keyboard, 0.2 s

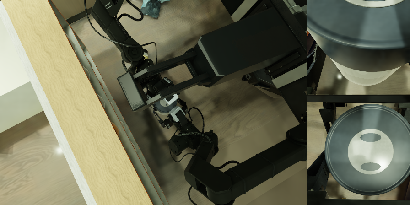R 41 761 143, 35 83 -43, -78 0 -63, 88. L 48 810 134, -58 37 72, 78 -1 63, 101. Camera 1055, 0 98 18, 100 0 0

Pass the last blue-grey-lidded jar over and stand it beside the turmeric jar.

R> x22 L> w1 x34
